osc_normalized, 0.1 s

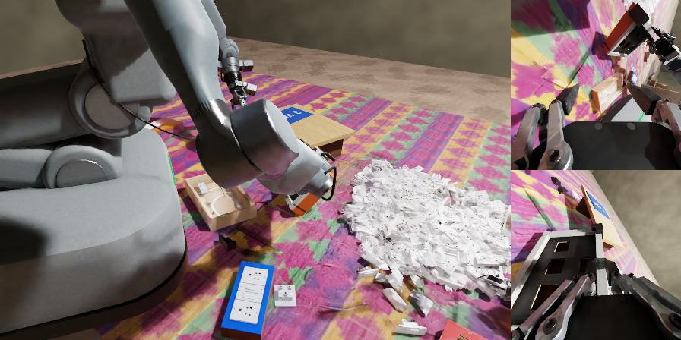R 467 32 147, 49 79 -37, 67 -7 74, 15. L 337 333 170, 1 -71 -70, -1 -70 71, 85. Camera -5 -793 663, 28 81 -51, 95 -32 0

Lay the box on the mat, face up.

[0.061, -0.007, -0.037, 0.007, 0.118, -0.008, 1.00, 0.000, 0.000, 0.000, 0.000, 0.000, 0.000, -0.67]
